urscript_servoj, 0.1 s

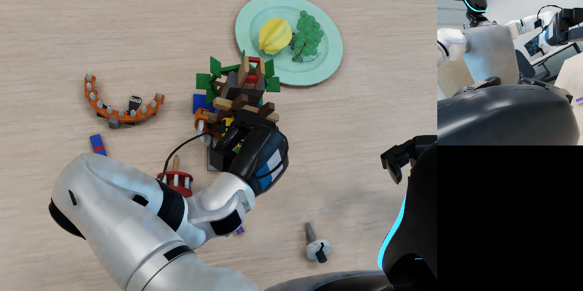R joints -41 -69 31 31 46 13 74, 198 -196 183, -54 79 30, 60 60 -52, 22, tips -33 71 132, -34 98 125, -59 42 53. L joints -79 51 -116 -25 102 64 -29, 278 61 161, 67 26 -70, 38 -92 3, 20, tips 24 70 118, 25 99 120, 54 44 49. Camera 6 210 728, 41 -20 -89, -6 -98 19
servoj([-0.7227, -1.2068, 0.5447, 0.5329, 0.7997, 0.2260, 1.2957]) # right
rq_move(197) # right
set_thumb([-0.033, 0.071, 0.132]) # right
set_index([-0.034, 0.098, 0.125]) # right
set_middle([-0.059, 0.042, 0.053]) # right
servoj([-1.3836, 0.8821, -2.0159, -0.4288, 1.7876, 1.1235, -0.5123]) # left
rq_move(200) # left
set_thumb([0.024, 0.070, 0.118]) # left
set_index([0.025, 0.099, 0.120]) # left
set_middle([0.054, 0.044, 0.049]) # left

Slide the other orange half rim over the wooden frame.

rq_move(183) # right
set_thumb([-0.033, 0.072, 0.132]) # right
servoj([-1.3240, 0.9130, -1.9570, -0.4512, 1.6925, 1.2606, -0.4703]) # left
rq_move(208) # left
set_index([0.025, 0.100, 0.120]) # left
